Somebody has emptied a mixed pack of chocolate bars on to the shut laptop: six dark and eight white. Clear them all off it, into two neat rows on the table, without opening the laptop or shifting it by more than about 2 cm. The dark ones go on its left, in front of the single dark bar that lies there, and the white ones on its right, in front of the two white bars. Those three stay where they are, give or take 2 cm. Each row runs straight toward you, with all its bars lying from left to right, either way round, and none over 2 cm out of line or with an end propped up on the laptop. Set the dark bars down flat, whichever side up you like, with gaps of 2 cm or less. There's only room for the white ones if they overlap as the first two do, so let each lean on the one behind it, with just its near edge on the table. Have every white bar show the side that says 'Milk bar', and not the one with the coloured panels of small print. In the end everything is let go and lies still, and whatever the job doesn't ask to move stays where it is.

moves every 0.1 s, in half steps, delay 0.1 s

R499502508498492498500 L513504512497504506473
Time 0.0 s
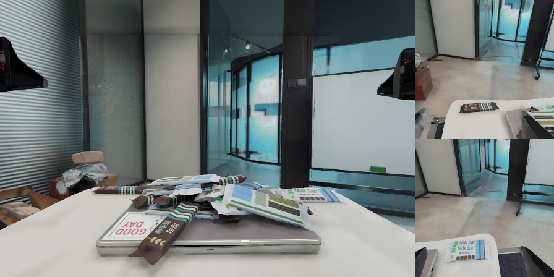C503 R578491324506508600600505493088 L432488326516504599599496484089

R498502516495482495500 L525508523495506511473
R492498529492458487500 L559512548492516531485
R487492541490436481500 L582510569490522545500
R478482544493422477500 L603508563491528557500
R477482541493416473500 L613510550490532561500
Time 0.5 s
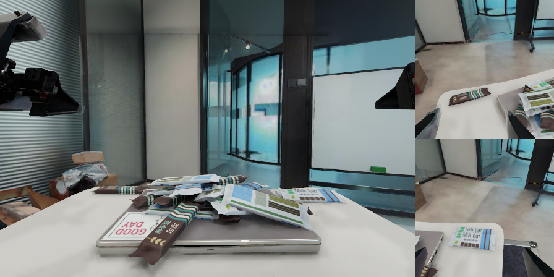C503 R579495331477523595597501523088 L448496336528525593593518467063

R480496534491418473500 L614524526486532565500
R483514526487420474500 L612534510480532564500
R482530498483420476500 L605540497478532566500
R481536471483420478500 L602542491475532567500
R478534449482420480500 L601544484475532569500
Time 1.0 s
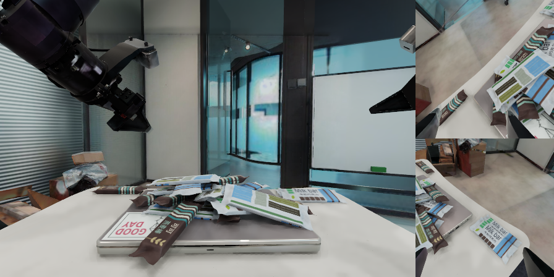C503 R579498338433544560564492577088 L477503339532556576560550438063

R477526441482420482500 L599544480473532567500
R482524437482422480500 L598546476473534567500
R484524437480424481500 L598546474473534567500
R488516448483444488500 L600546470473534569500
R491508461489464495500 L602546470473534569500
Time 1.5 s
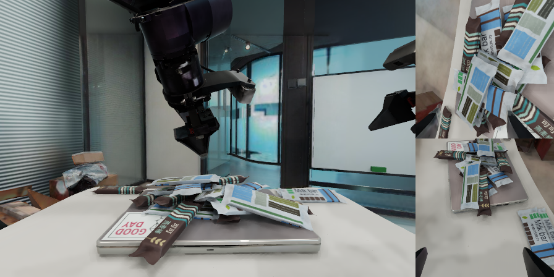C503 R576506328421561509510498599088 L505513335515583554511553416063

R495498475494482499500 L601546468475532567500
R494494487496494501500 L596544470476530564500
R493492491 L566532474482520548500
R493492493496500503500 L531520482488512533500
R495492493 L503504492496506518500
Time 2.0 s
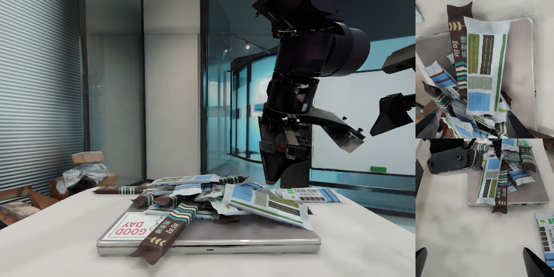C503 R576507326422563502502499600088 L529523329490591539475536410063

R495492493496500503500 L492496499499502510500
R497492494 L492494499
R498494498 L492496499
R498496500 L492498499
L494498499
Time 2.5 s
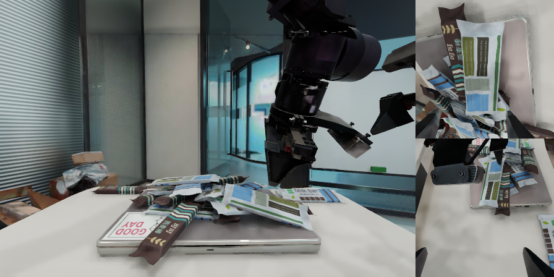C503 R576506325421562501502501600088 L528523329487591539473535410063

L496498500
hold
hold
hold
hold
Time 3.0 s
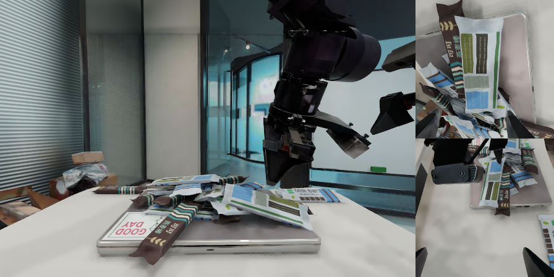C503 R576506325421562501502501600088 L528523329486591539473534410063

L501526504502500498500
L501548506
L503554508504502499500
L505530511
L502524514
L500522516
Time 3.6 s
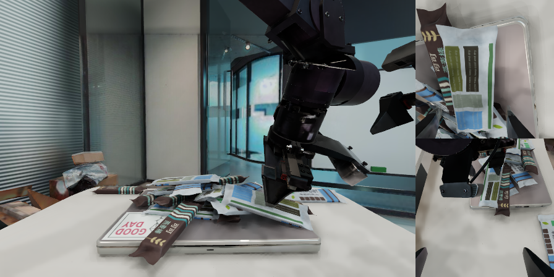C503 R576505325421562501502501600088 L528532330487590541472536411063

L496526516
L497524512
L499518510
L499516510
L497516510
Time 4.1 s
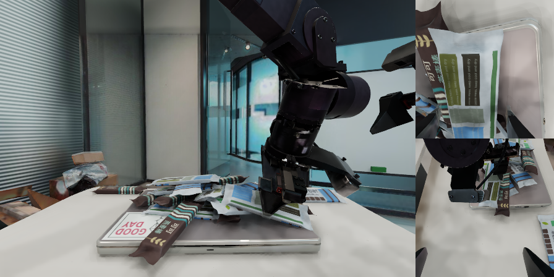C503 R576505325421562501502501600088 L527537333487590541472536411063

L497516510
L499516508
L499510506
L500506504
hold
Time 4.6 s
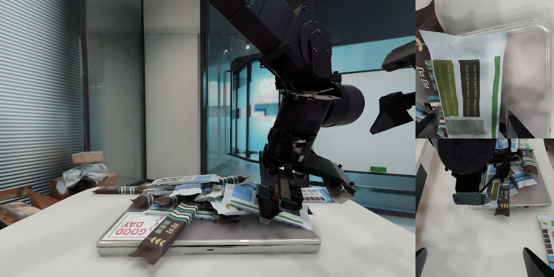C503 R576505325421562501502501600088 L527539334487590541472536411063

hold
R500500498500500500474 L500502502500498498460
R500500500500500500474 L500502502500498498460
R500500500500500500486 L498502500500500498460
L500502500500500500460
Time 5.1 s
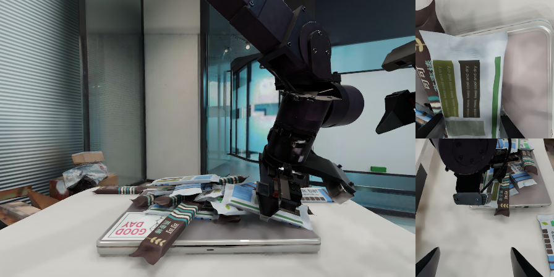C503 R576505325421562501502501600063 L527539334487590542472537411050

L500500500500500500460
hold
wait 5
L501484494
L503468490
L502436486491502475490
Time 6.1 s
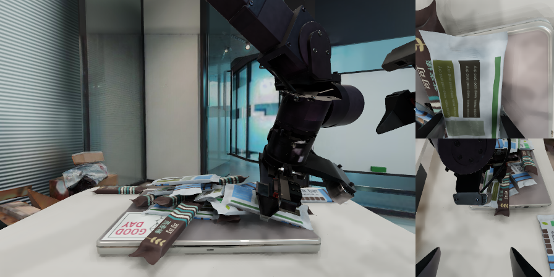C503 R576505325421562501502501600063 L526538333486590541471535411050

L508408487486504448490
L506402501483504427490
L494418513481506423490
R483502504500500504500 L484434516481508423490
R465502508501500508500 L484434516482508419490
